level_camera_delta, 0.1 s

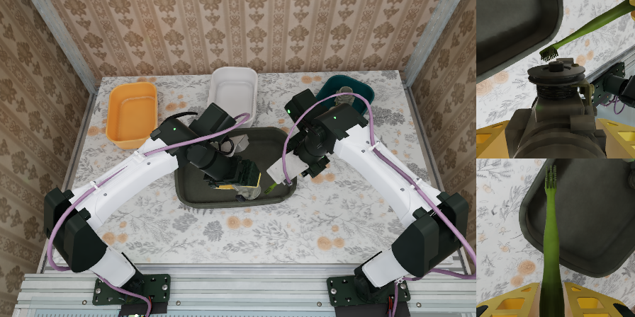R 110 754 416, -21 96 17, -62 -26 74, 16. L -21 743 362, 56 82 -8, 79 -56 -23, 59. Camera 956, -4 86 50, 100 5 0

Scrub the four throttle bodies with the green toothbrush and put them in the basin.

R480520491465507525484 L470499511496486523459
